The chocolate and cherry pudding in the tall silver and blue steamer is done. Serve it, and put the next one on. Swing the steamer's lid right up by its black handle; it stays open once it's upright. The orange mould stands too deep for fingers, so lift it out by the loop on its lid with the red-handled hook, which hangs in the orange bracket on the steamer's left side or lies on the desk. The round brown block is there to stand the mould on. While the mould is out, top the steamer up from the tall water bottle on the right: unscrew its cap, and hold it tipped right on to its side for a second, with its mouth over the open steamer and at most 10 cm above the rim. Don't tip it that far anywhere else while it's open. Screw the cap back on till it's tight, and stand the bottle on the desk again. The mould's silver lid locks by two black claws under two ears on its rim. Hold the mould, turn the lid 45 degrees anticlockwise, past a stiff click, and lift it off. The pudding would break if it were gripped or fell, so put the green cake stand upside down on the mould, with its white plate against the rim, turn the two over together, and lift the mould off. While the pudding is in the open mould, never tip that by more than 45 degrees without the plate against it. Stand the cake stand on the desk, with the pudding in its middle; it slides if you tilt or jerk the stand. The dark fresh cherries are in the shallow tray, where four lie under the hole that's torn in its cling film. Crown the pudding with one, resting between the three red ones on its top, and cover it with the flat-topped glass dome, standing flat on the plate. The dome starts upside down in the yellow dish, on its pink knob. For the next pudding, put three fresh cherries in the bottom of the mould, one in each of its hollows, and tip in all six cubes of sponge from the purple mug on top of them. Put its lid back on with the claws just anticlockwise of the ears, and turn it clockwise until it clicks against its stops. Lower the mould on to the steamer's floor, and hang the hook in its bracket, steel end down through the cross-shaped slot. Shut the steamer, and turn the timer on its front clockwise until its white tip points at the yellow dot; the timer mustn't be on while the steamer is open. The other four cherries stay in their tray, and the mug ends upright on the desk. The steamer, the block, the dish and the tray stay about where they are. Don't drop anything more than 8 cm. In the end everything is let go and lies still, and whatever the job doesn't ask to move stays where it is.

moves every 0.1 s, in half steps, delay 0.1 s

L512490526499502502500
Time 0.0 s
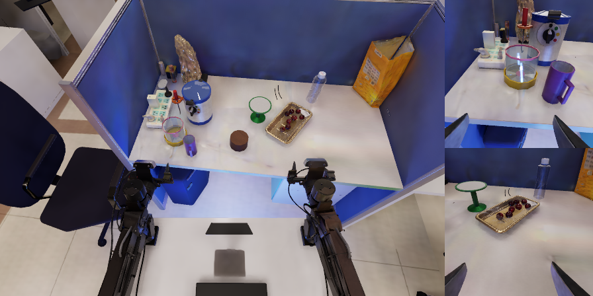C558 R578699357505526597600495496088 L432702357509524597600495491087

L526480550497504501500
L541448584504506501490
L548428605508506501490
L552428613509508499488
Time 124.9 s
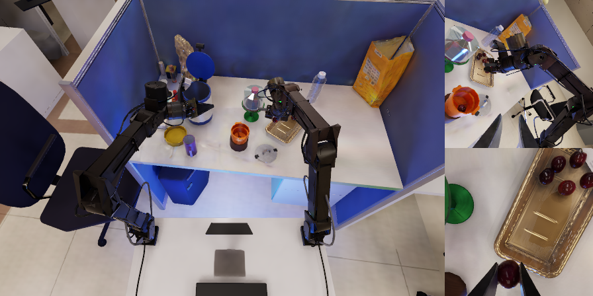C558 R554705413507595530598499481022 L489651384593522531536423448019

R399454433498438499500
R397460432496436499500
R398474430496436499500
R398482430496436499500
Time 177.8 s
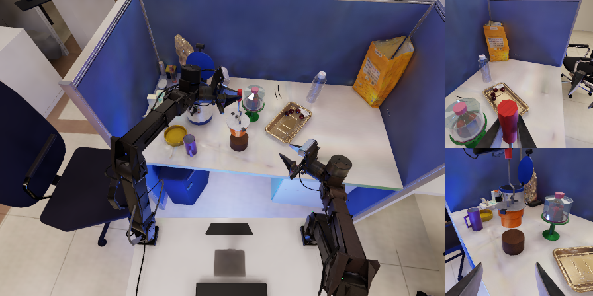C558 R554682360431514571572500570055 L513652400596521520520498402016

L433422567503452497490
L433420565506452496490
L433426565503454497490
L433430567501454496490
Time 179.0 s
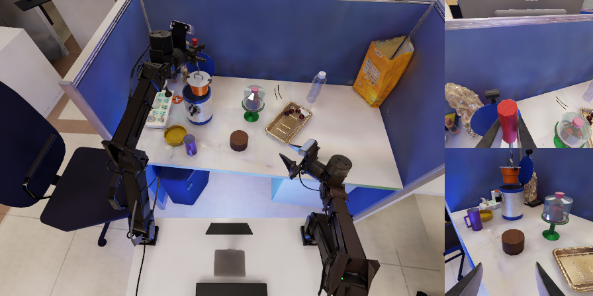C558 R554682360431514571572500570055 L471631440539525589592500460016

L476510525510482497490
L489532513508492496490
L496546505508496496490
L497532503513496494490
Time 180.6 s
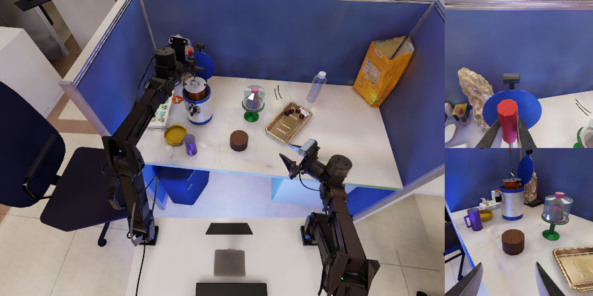C558 R554682360431514571572500570055 L468643442532521592595500467016

hold
L500504500
L499508497
L498524499
L500540500
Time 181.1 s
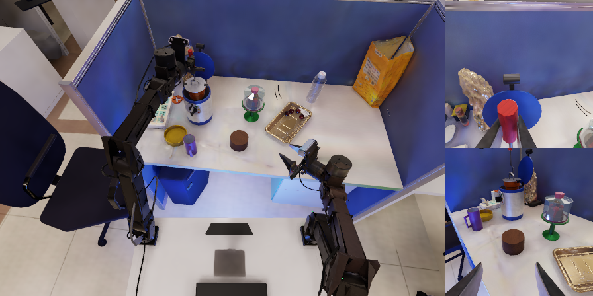C558 R554682360431514571572500570055 L468643442532520593595500468016

L501556503
L499560502
L499568502
L499574502
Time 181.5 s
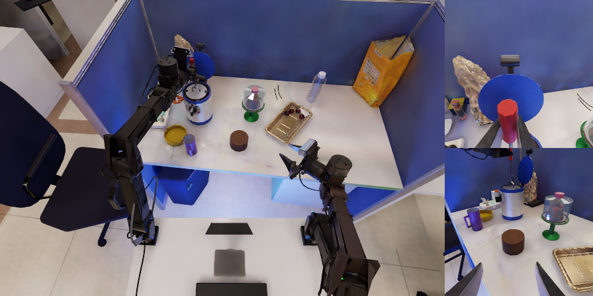C558 R554682360431514571572500570055 L468654442532521592595500468016

L499580502
L499584502
L500566504
L501548503
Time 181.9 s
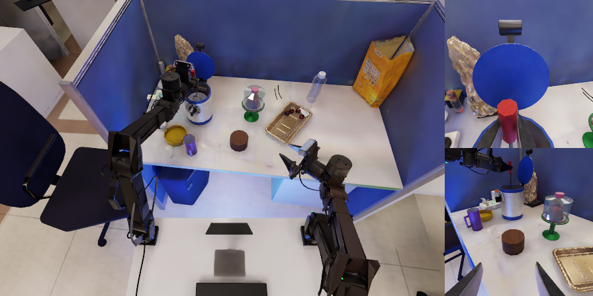C558 R554682360431514571572500570055 L468667442531520593595500468016

L502534501
L502534501
L501542503
L501546503
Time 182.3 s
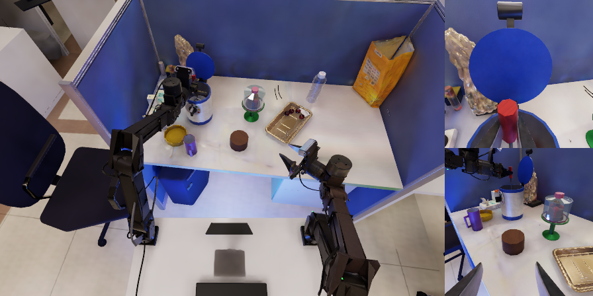C558 R554682360431514571572500570055 L468672442531519593595500468016

L502536501
L503534499493502502490
L503534499492502504490
L501534498492502504490
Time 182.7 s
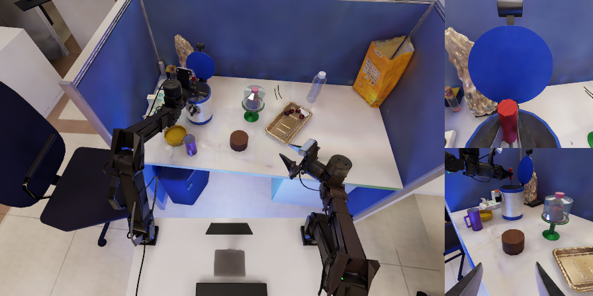C558 R554682360431514571572500570055 L468672442531517593595500468016

L501534498492502504490
L503534499492502504490
L501530498492500504490
L501524498493500502490
L500516500
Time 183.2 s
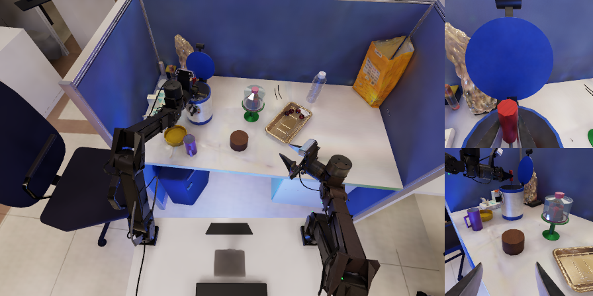C558 R554682360431514571572500570055 L468675442532518593595500468016

L500512500
L498506499
hold
hold
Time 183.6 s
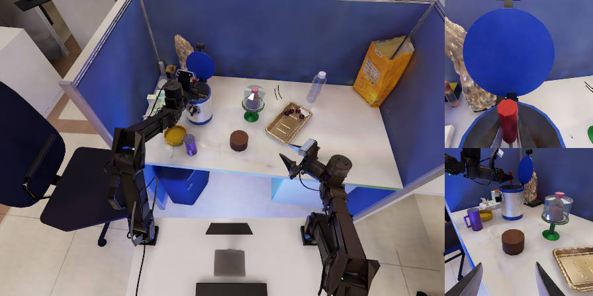C558 R554682360431514571572500570055 L468676442532520593595500468016

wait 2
L500500504
L502500511
L502498524
L503496533
L503496537
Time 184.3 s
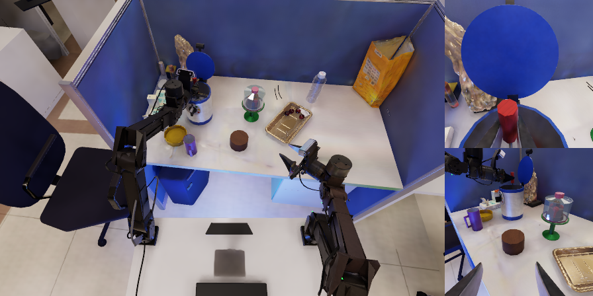C558 R554682360431514571572500570055 L468677445531520593595500468016

L504498536
L503498520
L502498507
L501496503
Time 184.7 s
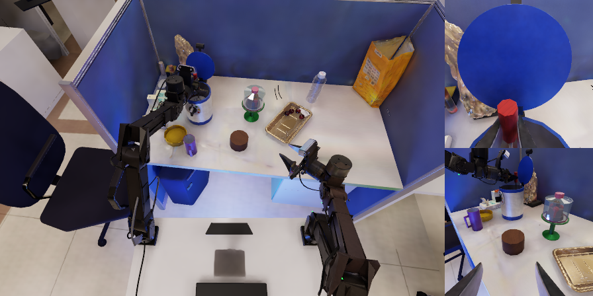C558 R554682360431514571572500570055 L468677450531520593595500468016

L501496503
L501496503
L502496501
hold
hold
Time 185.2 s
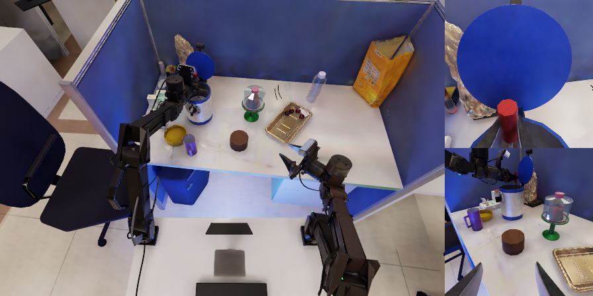C558 R554682360431514571572500570055 L468677450532520593595500468016

L500462500
L500428500
L501406496
L500402494
L500408494
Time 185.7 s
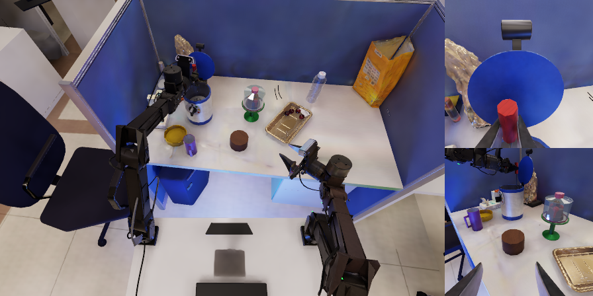C558 R554682360431514571572500570055 L468664451532520593595500468016

L498412493
L472432479497490501490
L447456465497482501490
L407498451497470501490
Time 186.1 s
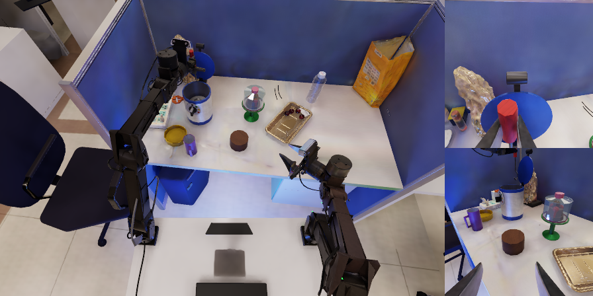C558 R554682360431514571572500570055 L466648449530519593595500469016

L380522438498460499490
L399550452503464499490
L429566467505474498490
L467554486505488498490
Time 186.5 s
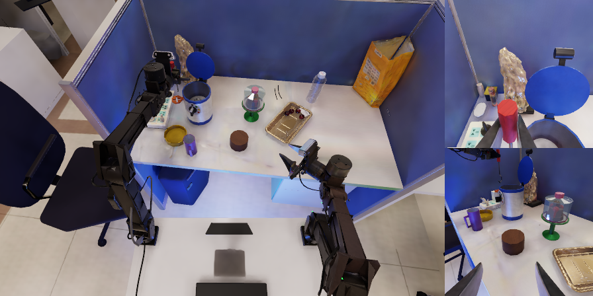C558 R554682360431514571572500570055 L447656439510522597599501490016

L484528496504494500490
L496498500507498498490
L496496499
L496496499
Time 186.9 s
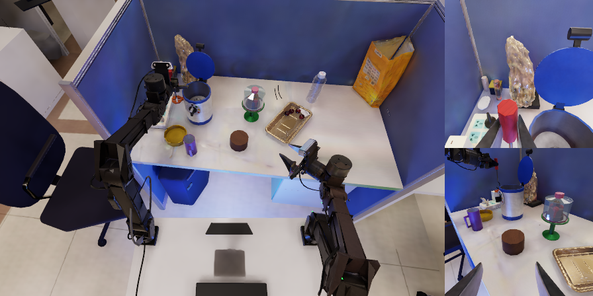C558 R554682360431514571572500570055 L445662438507521598600500493016

L496498499
L499496497
L499496497
L498496499
L498496499
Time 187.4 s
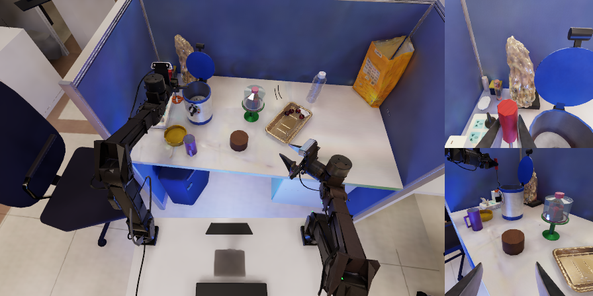C558 R554682360431514571572500570055 L445662438507521598600500493016

hold
hold
hold
hold
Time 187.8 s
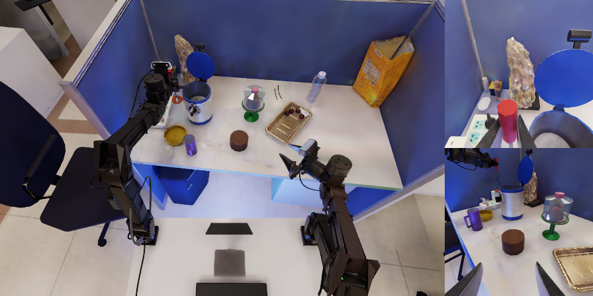C558 R554682360431514571572500570055 L445662437507520598600500493016

hold
L501504498
L503506497497498501490
L503512499
L503518499
L500524500
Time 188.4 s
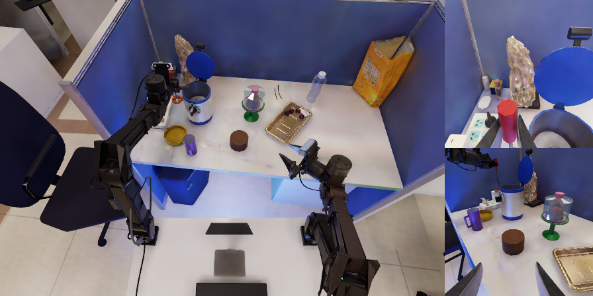C558 R554682360431514571572500570055 L445663437506521598600500494016

L499524502
L501536503
L500550504
L500562504
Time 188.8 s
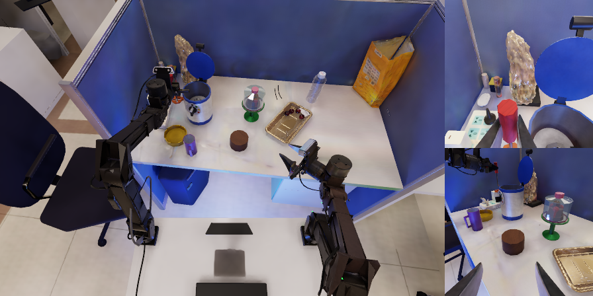C558 R554682360431514571572500570055 L445668437506521598600500494016

L499564504
L499574504
L498584506
L499564504
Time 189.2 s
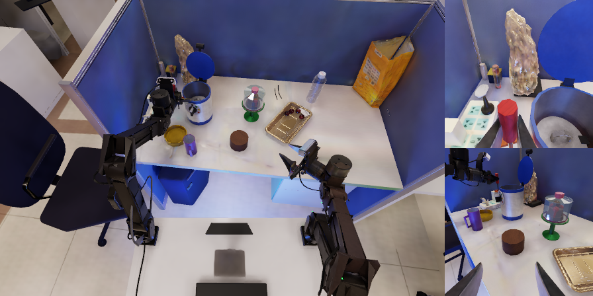C558 R554682360431514571572500570055 L445681437505521598600500494016

L499538504
L500510504504500500518
L499508502502500501518
L499508502500500500513
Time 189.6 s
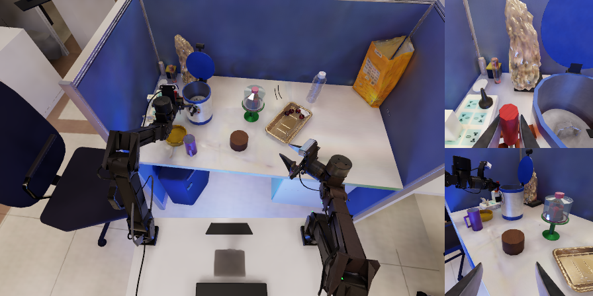C558 R554682360431514571572500570055 L445687437505520598600500495026

L499512502
L500512500
L500512500
L500508500
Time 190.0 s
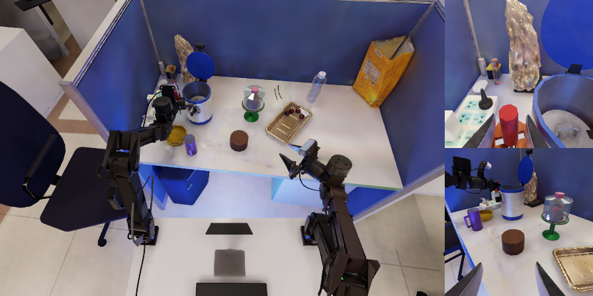C558 R554682360431514571572500570055 L445687437505519598600500495033

L500508500
L500506500
hold
hold
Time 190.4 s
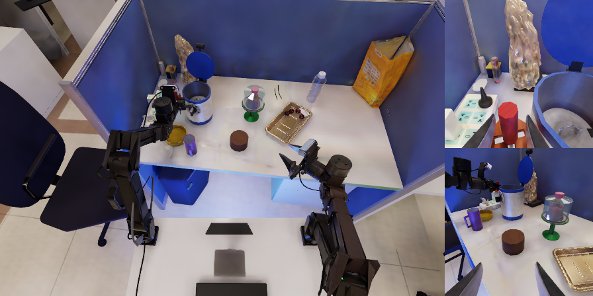C558 R554682360431514571572500570055 L445688437505520598600500495033

hold
L498492461
L495486421
L510448457504502500510
L525422507509504499510
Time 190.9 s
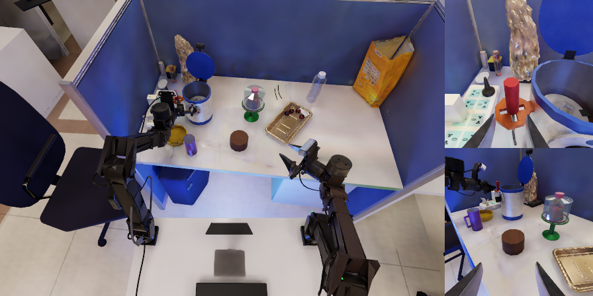C558 R554682360431514571572500570055 L445686428506521598600500494038

L541408539510508497513
L553396552511510498509
L566398563513514499509
L575412568511516500505
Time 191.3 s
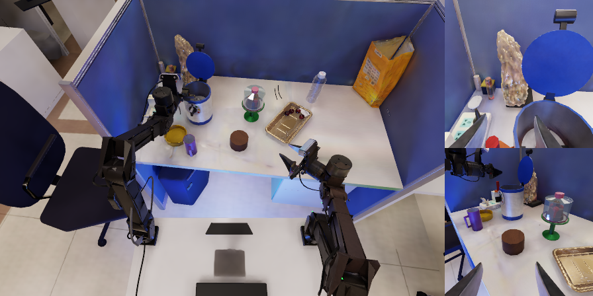C558 R554682360431514571572500570055 L452668437510513599599499490051

L578420572511516500500
L578418572513516499500
L563436555511514500500
L548454537506510500500
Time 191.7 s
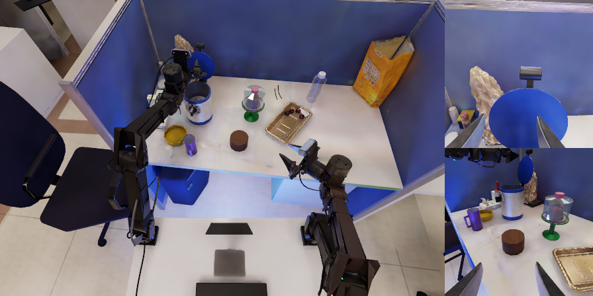C558 R554682360431514571572500570055 L466652452519503598598499481054

L525478518
L511492504
L504496500
L503494499
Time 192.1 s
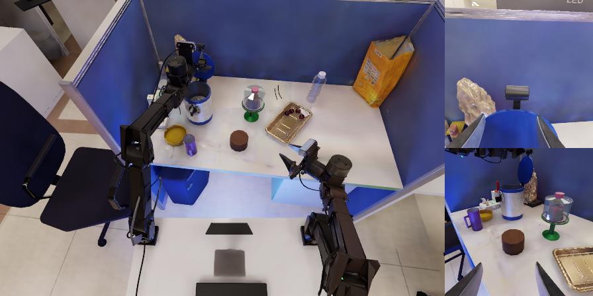C558 R554682360431514571572500570055 L470649456522502598598499478054

L503492499
L503492499
L503494499
hold
hold
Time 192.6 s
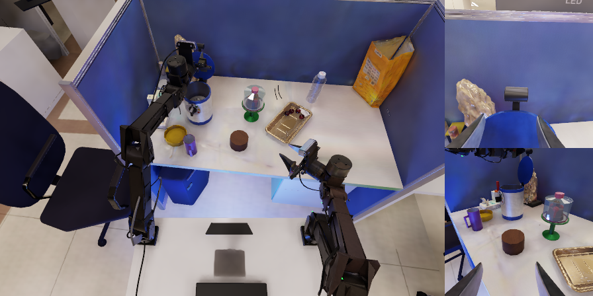C558 R554682360431514571572500570055 L471648456522502597597499478054

L509498521
L516498542
L519508552
L519514552
L512510536
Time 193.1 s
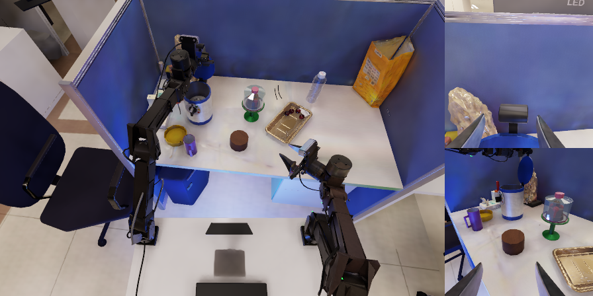C558 R554682360431514571572500570055 L474647465523501597597499477054

L507508522
L503502510498500499465
L501502503500500500465
L500502500500500500479
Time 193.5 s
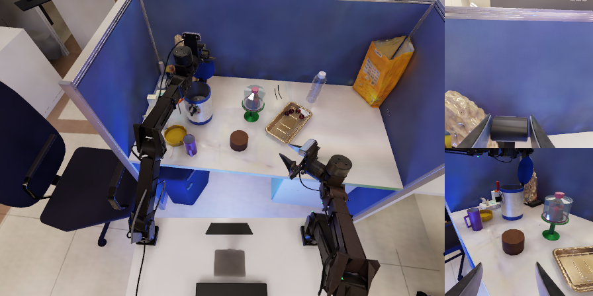C558 R554682360431514571572500570055 L475648468523502597597500477036

L497502501500498500489
L497502501500498500489
L497502501500498500489
L491500478496498500490
L485498454493500502490
L480504428487500501490
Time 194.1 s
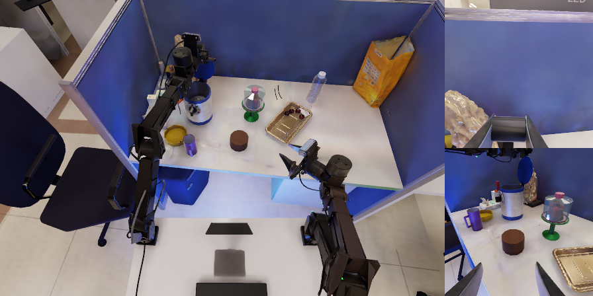C558 R554682360431514571572500570055 L474648465523502597597500477032

L476510414484500503490
L472526402482498504490
L470540397482498504490
L473560400482500504490
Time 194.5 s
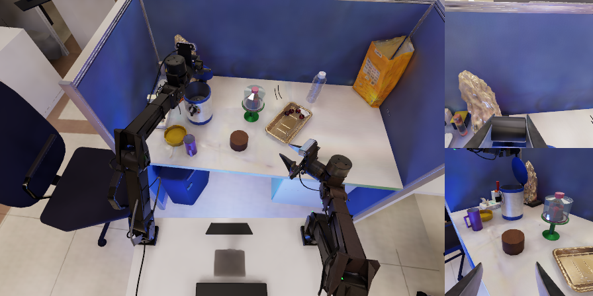C558 R554682360431514571572500570055 L470650447523512597597500477032

L476574404482500504490
L478590417482498504490
L481598431482498504490
L487598450482500502490
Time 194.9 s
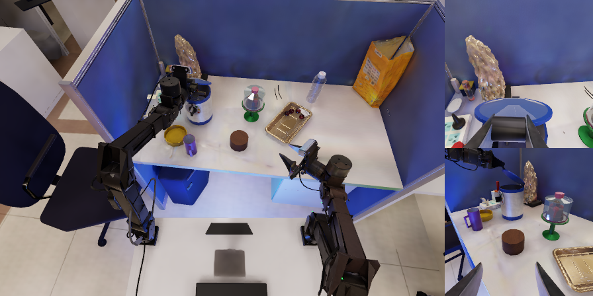C558 R554682360431514571572500570055 L464666427522525594597500477032

L492594463484500503490
L495580479489500502490
L495564490491498501490
L499528497498498499521
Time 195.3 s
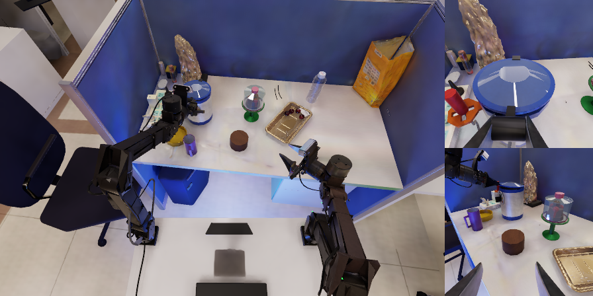C558 R554682360431514571572500570055 L463682422522534591597500477032

L499510497499498497521
L500500500501500498514
hold
hold
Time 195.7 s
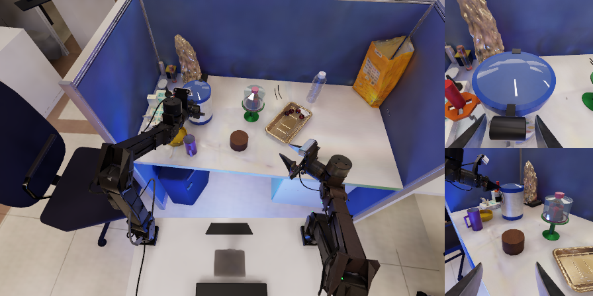C558 R554682360431514571572500570055 L463684421522535591597500477051

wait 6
L492488463
L482474427
L487504438500500500489
L494550464497500501489
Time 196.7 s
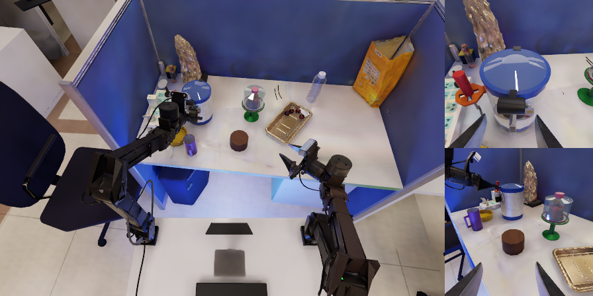C558 R554682360431514571572500570055 L460681412522533592597499477047

L496584475493500502483
L497574480498500499488
L500538489503500499494
L501508498
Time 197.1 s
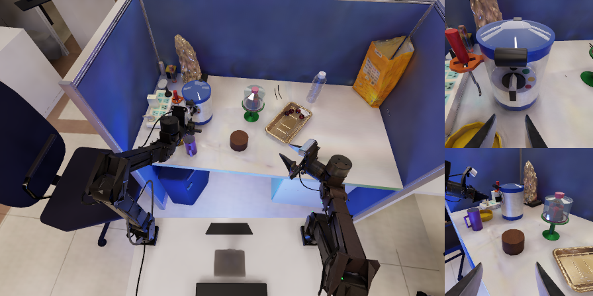C558 R554682360431514571572500570055 L459696408521537590597500477031

L503492503
hold
hold
hold
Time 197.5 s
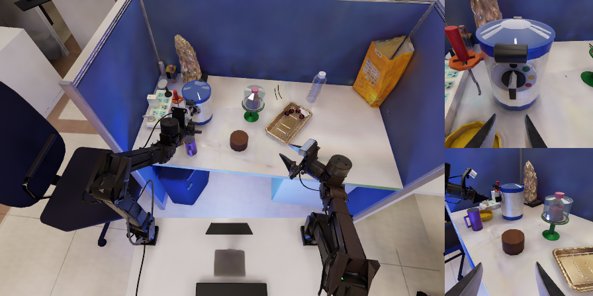C558 R554682360431514571572500570055 L460696408521536591597499477030

L504508523481502506500
L507514543462500509500
L506524551462500509500
L510538548467500507500
L508532535480502503500
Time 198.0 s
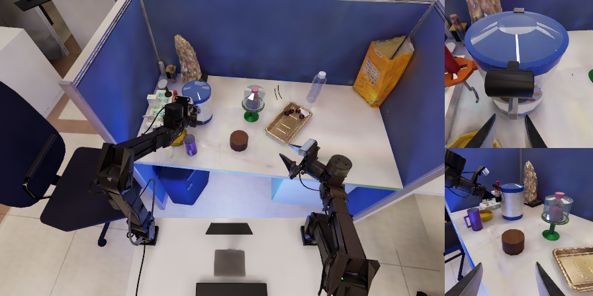C558 R554682360431514571572500570055 L461697417519551584598500478030

L507516522491502501500
L503506510498502499470
L501502503498502499470
L500500500498500499485
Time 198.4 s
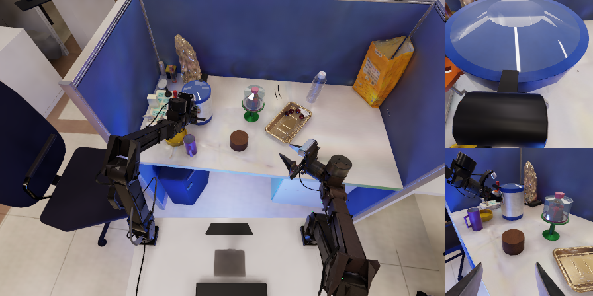C558 R554682360431514571572500570055 L462700421519556581597500477013

L496500500500498500491
L496500500500498500491
L496500500500498500491
L496500500503498514491
L496500500507498528491
L493500502510496547491
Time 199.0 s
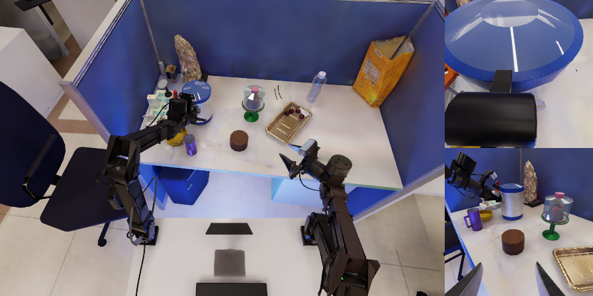C558 R554682360431514571572500570055 L463700421518556581597504476010

L493500502513496556491
L493500502516496566491
L493498502517498570491
L493498502519498575491
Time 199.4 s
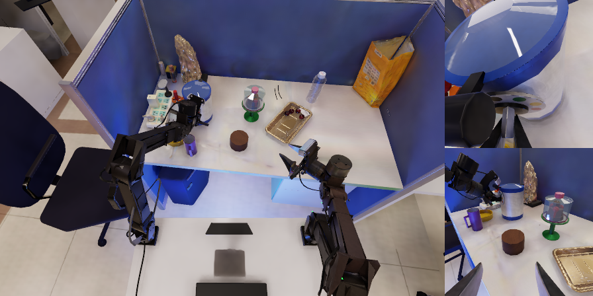C558 R554682360431514571572500570055 L462700421497551586589541478010

L493498502520498578491
L495496502518498577491
L495496502517498575491
L495498502517500568491
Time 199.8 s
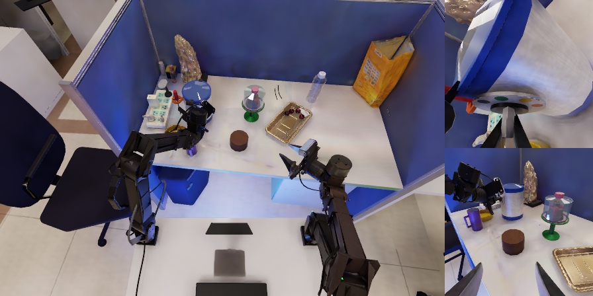C558 R554682360431514571572500570055 L462699422475534591558580486010

L497496503516500561491
L499496502513502552491
L499498502509502544491
L500498500505502526491
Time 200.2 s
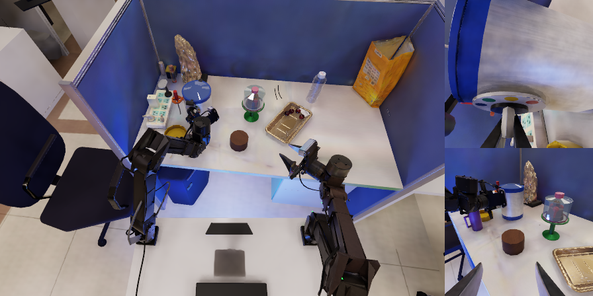C558 R554682360431514571572500570055 L461698422466514593525597495010

L500500500502502511491
hold
hold
hold
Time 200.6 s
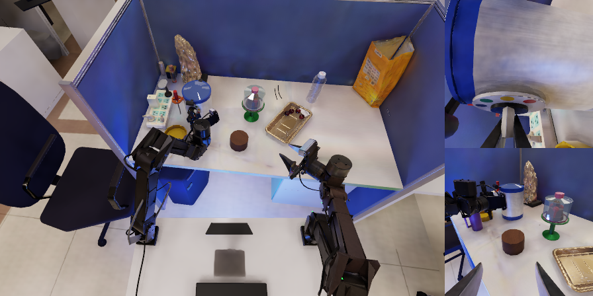C558 R554682360431514571572500570055 L461698422465509593517598496010

hold
L500500500499502502521
L499500502500502500521
L502500501500500500515
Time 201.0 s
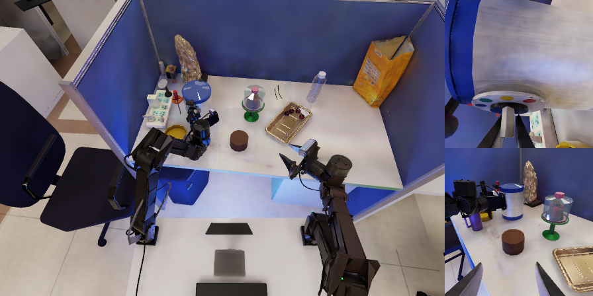C558 R554682360431514571572500570055 L461698422465509593517599496021

L506500500
L506500500
hold
hold
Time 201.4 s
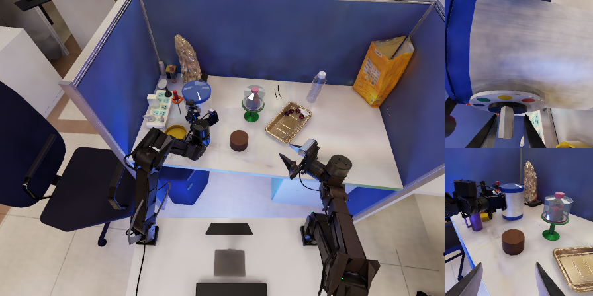C558 R554682360431514571572500570055 L461698422465509593516599496029

L507498481
L515496461
L532488448
L544476446
L554474446
